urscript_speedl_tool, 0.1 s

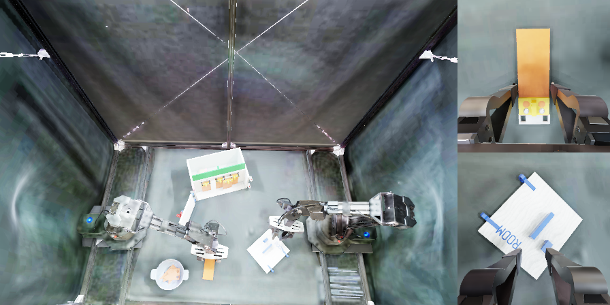R 228 1151 189, -27 90 -34, -96 -23 15, 26. L -62 1228 108, 0 98 -17, -99 2 11, 43. Camera 1242, 1 89 46, 100 -2 0

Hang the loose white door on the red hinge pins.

speedl(in_tool([0.059, 0.012, 0.070, 0.03, -0.37, 1.37]), a=5) # right
rq_move(144) # right
speedl(in_tool([0.000, 0.000, 0.000, 0.00, 0.00, 0.00]), a=5) # left
rq_move(145) # left
